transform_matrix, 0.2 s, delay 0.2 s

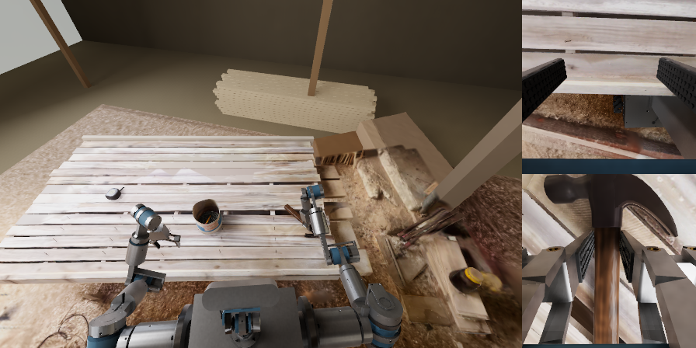R 555 -380 136, -2 -25 -97, -61 77 -19, 27. L 421 399 281, 3 -1 -100, -1 -100 1, 93. Camera -75 -33 1360, 66 -4 -75, -7 -100 0
right matrix: -0.794 -0.608 -0.022 0.555 -0.584 0.771 -0.253 -0.380 0.171 -0.188 -0.967 0.136; gripper: 0.027
left matrix: 0.999 -0.011 0.034 0.421 -0.011 -1.000 -0.014 0.399 0.034 0.014 -0.999 0.281; gripper: 0.093

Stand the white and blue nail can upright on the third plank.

right matrix: -0.795 -0.607 -0.015 0.556 -0.584 0.771 -0.253 -0.379 0.165 -0.193 -0.967 0.138; gripper: 0.047
left matrix: 0.999 -0.011 0.034 0.420 -0.010 -1.000 -0.014 0.399 0.034 0.014 -0.999 0.281
